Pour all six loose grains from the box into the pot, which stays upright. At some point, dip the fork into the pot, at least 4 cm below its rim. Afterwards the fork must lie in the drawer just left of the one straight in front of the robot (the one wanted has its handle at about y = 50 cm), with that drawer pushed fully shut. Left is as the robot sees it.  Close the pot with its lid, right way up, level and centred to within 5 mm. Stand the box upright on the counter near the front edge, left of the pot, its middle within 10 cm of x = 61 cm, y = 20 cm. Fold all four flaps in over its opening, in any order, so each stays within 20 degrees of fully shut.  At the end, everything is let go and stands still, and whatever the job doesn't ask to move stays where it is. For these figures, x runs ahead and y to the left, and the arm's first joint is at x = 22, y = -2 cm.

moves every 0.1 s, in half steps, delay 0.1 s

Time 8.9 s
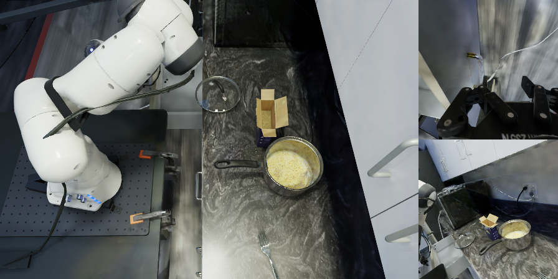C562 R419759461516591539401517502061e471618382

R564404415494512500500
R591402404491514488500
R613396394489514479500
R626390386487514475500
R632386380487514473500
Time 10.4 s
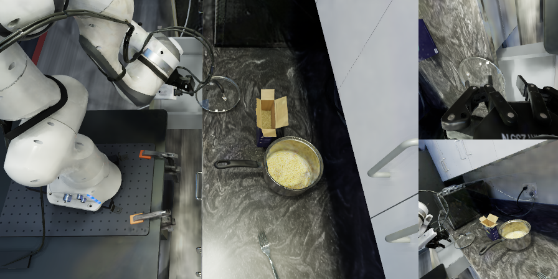C562 R479711407542590511412537528049e421563347

R628392380485516471500
R622400378487520475500
R614408380491524480500
R606422377493532484500
R605432369495540486500
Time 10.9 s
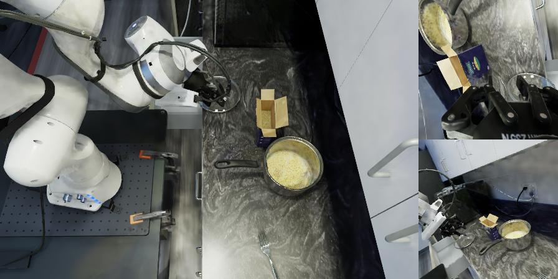C562 R504694384554584497423551539049e404562347

R601448361499552488495
R603456355502560490495
R600470349510572495500
R596486347516580497500
R586508348524590499500
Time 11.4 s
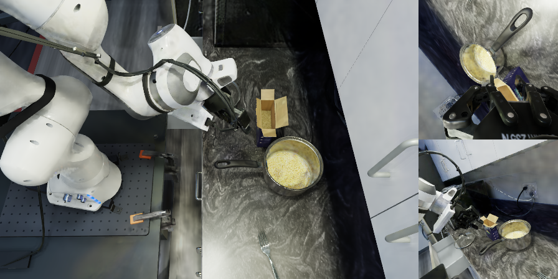C562 R521686355555581478446554565044e405562345

R578524348530596501500
R567542353536600504500
R559552357538600506500
R551564362540600508500
R545570366542600508500
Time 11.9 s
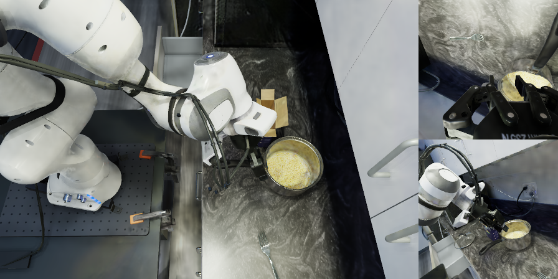C562 R531690324536587466497537593044e420562337

R541572370542600508500
R540574372542600508500
R540574374542600508500
R540572376542600508500
R542572378542598508500
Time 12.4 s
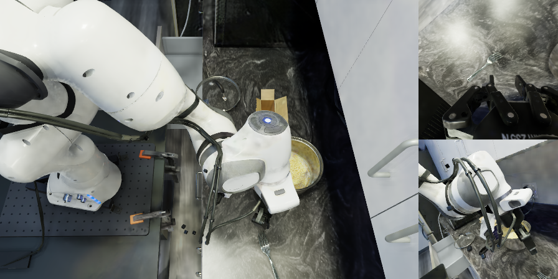C562 R535702296512596476556513582044e437567323

R542570380542596508500
R541562398536584506500
R540554414532572506500
R537540446524552505500
R534526470518536505500
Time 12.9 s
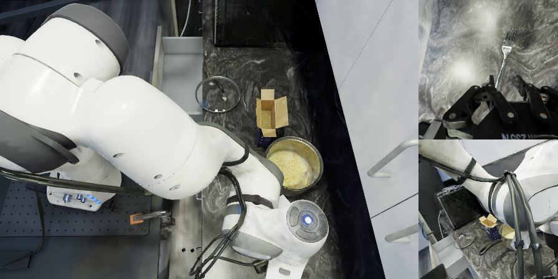C562 R538715272501600497593500537044e450576308

R528512493512520505500
R522502507508510504500
R517496513506504504500
R513492515504502504500
R513492515
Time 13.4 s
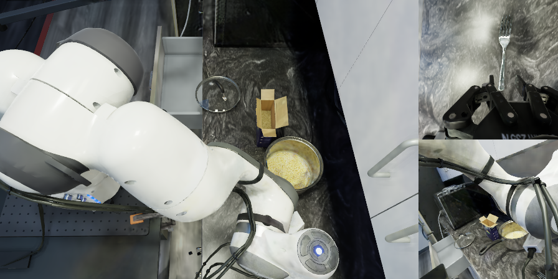C562 R540717269501600500596499529044e453580304

R513494515
R509498512
R506502506
hold
hold
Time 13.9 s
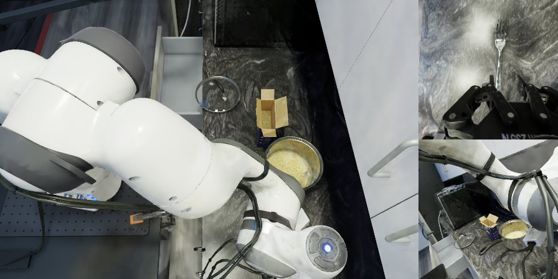C562 R542716271499600502596500529044e454580305

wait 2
R498498498
R498498498
R498498498
R498498498
R498498498
hold
R494526510
R491556522
R489580527
R490594532
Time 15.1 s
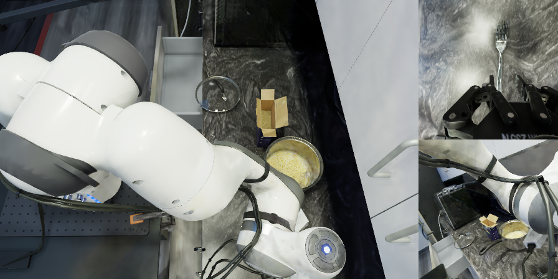C562 R541719272498600503596501529044e455582304

R495586524
R497572514
R500548506496496498500
R500530500496496496500
R502514498496496496500
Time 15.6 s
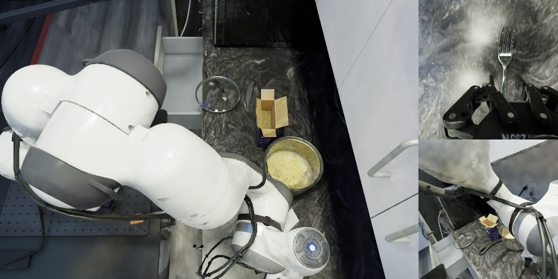C562 R540733276498600504596501528044e460587302

R504506498494496496500
R502504498494496498500
R502504498496496498500
R502504500
R502504500
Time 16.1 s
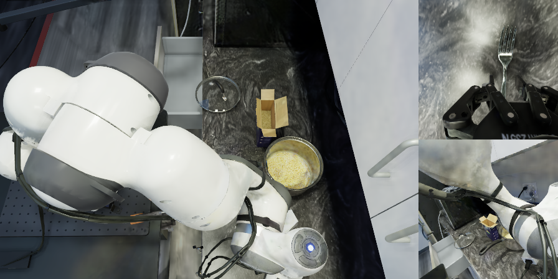C562 R540733275499600503596500529044e461588301

R500504502
R498504502
R496502502
hold
hold
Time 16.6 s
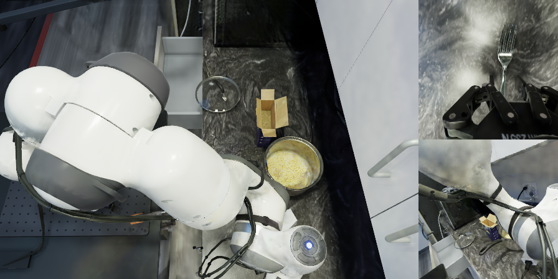C562 R540734276499600502595500530044e461588302

hold
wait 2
R500498500500500500460
R500498500500500500460
R500498500500500500460
R500498500500500500468
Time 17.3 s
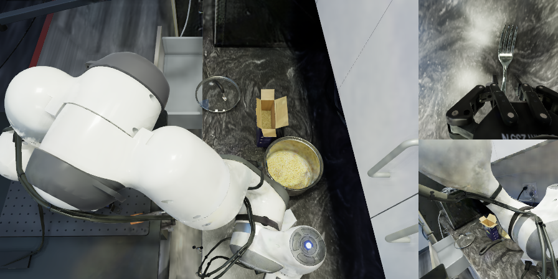C562 R540734276499600502595500530023e461588302

R500498500500500500477
R500498500500500500486
R500498500500500500493
R500498500500500500493
R500498500500500500493
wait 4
R500490500
R500482500
R498462502
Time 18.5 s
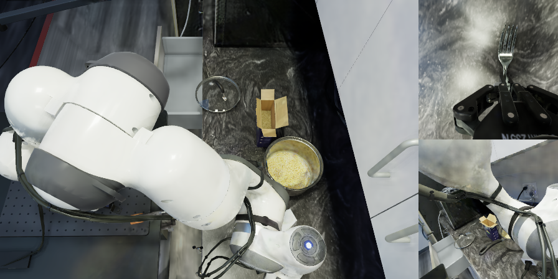C562 R541733275500600502595500530007e460587302

R496444502
R492452506
R490466509
R489484511
R489496513
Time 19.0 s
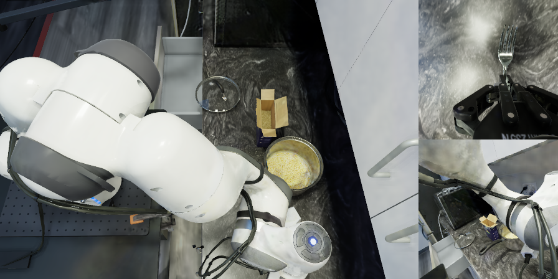C562 R541727274501600500595499530007e458584304

R491500512
R494500510
R498498506
hold
hold
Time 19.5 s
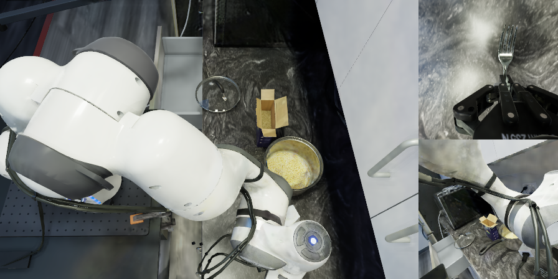C562 R540727276499600502596500529007e458584304

hold
hold
hold
hold
hold
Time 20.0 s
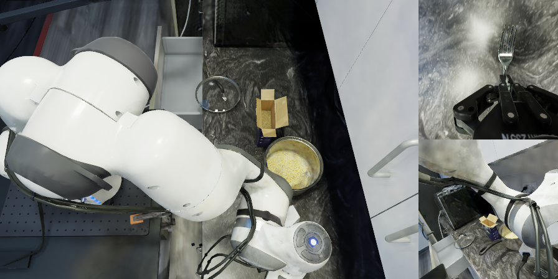C562 R540726276499600502595500530007e457583304

R499472518498498498493
R496442538
R507408570493482490493
R517384597487470481493
R538386618479448471493
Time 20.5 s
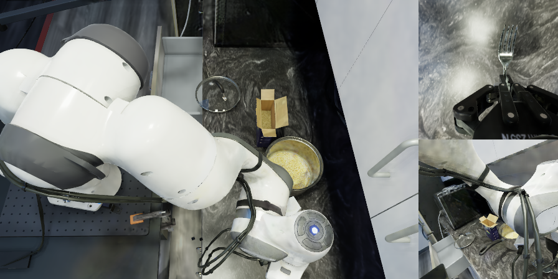C562 R542717283503600501593497536007e453579309

R558396629474434461493
R570414630468422454493
R574428628468416450493
R570440624470410452493
R564448619472406453493
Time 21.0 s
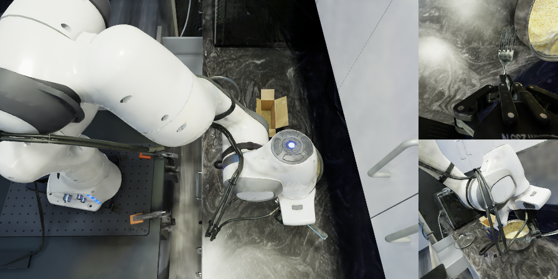C562 R555701306528596493567485572007e446571320

R552458615474402457493
R542466612476400459493
R529476610478396463493
R523484603480394465493
R519492599484394465493
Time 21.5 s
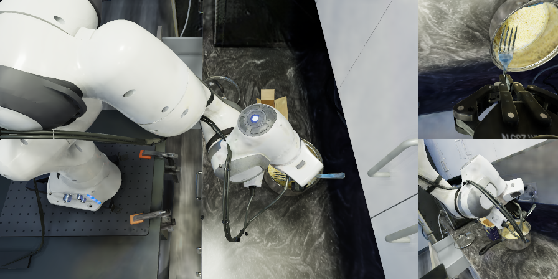C562 R562693328552585504507491599007e444571319

R521492599490394465493
R523496593496404468493
R530494588499414470493
R535516568503436474493
R535538554507450478493
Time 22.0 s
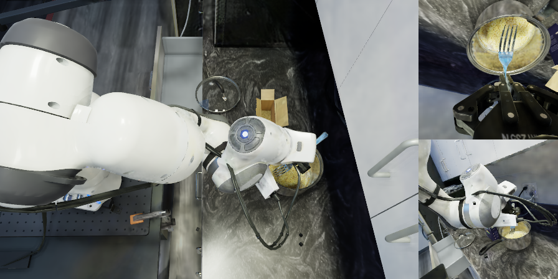C562 R560695343553580528447505585007e445578299

R530568536509470482493
R527588523511482485493
R525586517511490487493
R523576517509494488493
R525544515506496490493
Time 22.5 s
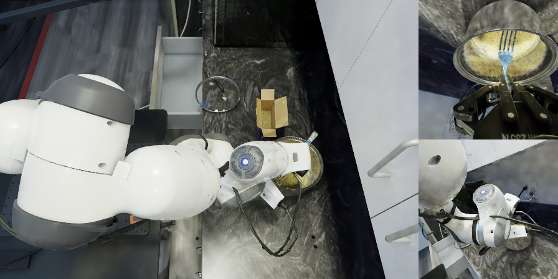C562 R560708347552576538434507575007e454590291

R525520511506498490493
R526504507504500492493
R524498505504500492493
R520498507504500492493
R520498507504500494493
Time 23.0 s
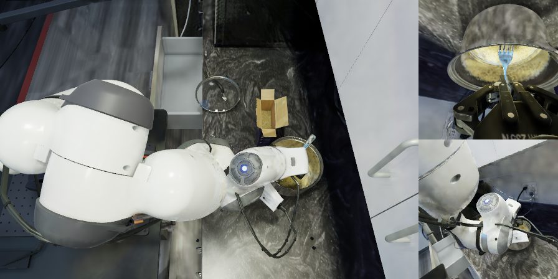C562 R561713347553575540434508575007e459593292

R516500509504500494493
R512502507
R506502504
hold
hold
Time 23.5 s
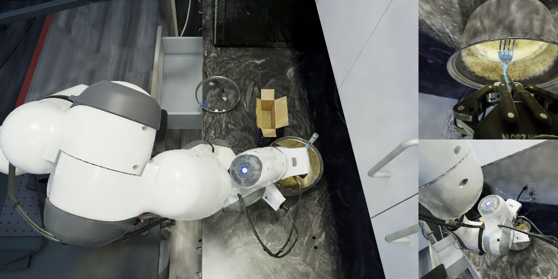C562 R564713348555572541434508575007e461594292

hold
hold
hold
hold
hold
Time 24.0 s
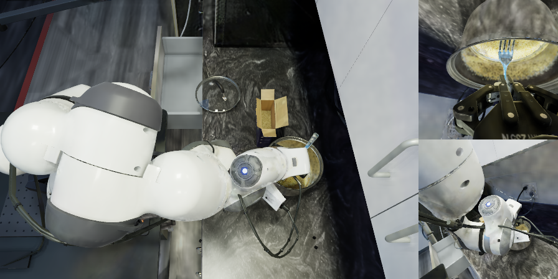C562 R564713348555572541434508575007e461595292

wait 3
R500468500498500502493
R502436500498500504493
R500396504494498508493
R494368504489498513493
R469372510485492519493
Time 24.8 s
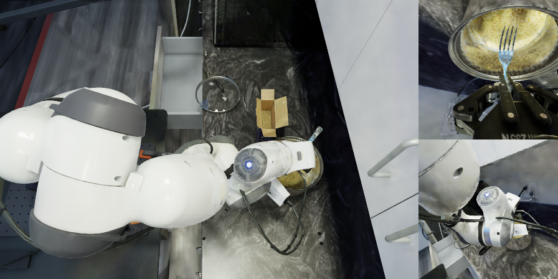C562 R565703350554573542433507574007e455593288

R445388525483486527493
R408426545484476537493
R387452564484468545493
R362472579485458555493
R347482589485452561493
